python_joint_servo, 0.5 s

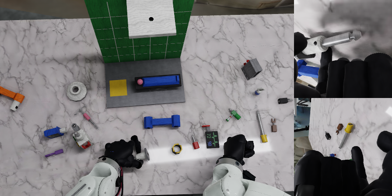R joints -64 -22 4 -123 -105 42 73, 283 -348 81, -15 -49 -86, -96 27 1, 35, tips -20 -133 199, -8 -174 194, -30 -137 94, -13 -136 82, 2 -128 80. L joints 106 -67 -54 -108 54 28 -18, 284 4 21, -23 -73 -65, 85 17 -49, 34, tips -37 146 187, -25 178 183, -29 139 85, -18 136 76, 1 130 70. Camera 165 -24 1124, 29 0 -96, -2 -100 0
right.servo_j([-1.115, -0.386, 0.075, -2.154, -1.827, 0.737, 1.273])
right.gripper.move(0.035)
right.move_thumb(-0.020, -0.133, 0.199)
right.move_index(-0.008, -0.174, 0.194)
right.move_middle(-0.030, -0.137, 0.094)
right.move_ring(-0.013, -0.136, 0.082)
right.move_little(0.002, -0.128, 0.080)
left.servo_j([1.854, -1.172, -0.934, -1.891, 0.947, 0.483, -0.310])
left.gripper.move(0.034)
left.move_thumb(-0.037, 0.146, 0.187)
left.move_index(-0.025, 0.178, 0.183)
left.move_middle(-0.029, 0.139, 0.085)
left.move_ring(-0.018, 0.136, 0.076)
left.move_little(0.001, 0.130, 0.070)

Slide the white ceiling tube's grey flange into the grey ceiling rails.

right.gripper.move(0.039)
right.move_thumb(-0.020, -0.134, 0.199)
right.move_index(-0.008, -0.173, 0.194)
left.servo_j([1.850, -1.167, -0.934, -1.915, 0.952, 0.498, -0.333])
left.gripper.move(0.000)
left.move_thumb(-0.031, 0.152, 0.184)
left.move_index(-0.021, 0.171, 0.180)
